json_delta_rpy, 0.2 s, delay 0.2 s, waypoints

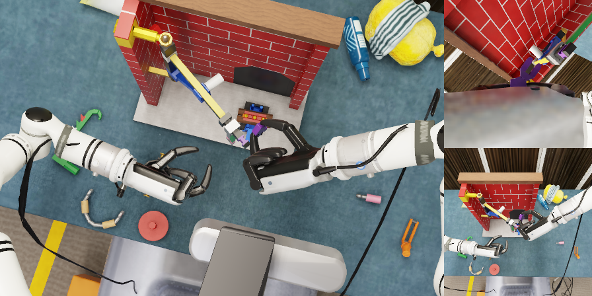R 400 -32 439, 72 65 -24, -61 43 -67, 21, tips -13 79 127, -11 123 133, -17 90 80, -35 89 75, -54 94 72. L 357 54 284, 72 -61 -33, -64 -77 1, 30, tips 20 69 130, 23 122 135, 24 86 78, 40 87 71, 58 93 65. Camera 195 -17 1360, 17 4 -98, 21 -98 0

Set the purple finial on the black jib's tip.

{"right": {"position": {"x": -9.5, "y": 14.9, "z": -16.1}, "rotation": {"roll": 6.6, "pitch": 2.6, "yaw": -0.4}, "grip": 0.00, "thumb": {"thumb_x": 0.0, "thumb_y": -0.1, "thumb_z": 0.1}, "index": {"index_x": -0.1, "index_y": 0.8, "index_z": 0.3}, "middle": {"middle_x": 0.0, "middle_y": 0.0, "middle_z": 0.1}, "little": {"little_x": 0.0, "little_y": 0.0, "little_z": -0.1}}, "left": {"position": {"x": -0.6, "y": 0.0, "z": -0.7}, "rotation": {"roll": 0.0, "pitch": -0.1, "yaw": 0.3}, "grip": 0.35, "thumb": {"thumb_x": 0.0, "thumb_y": 0.5, "thumb_z": -0.1}, "index": {"index_x": 0.0, "index_y": -0.5, "index_z": -0.1}, "ring": {"ring_x": 0.0, "ring_y": 0.0, "ring_z": -0.1}}}
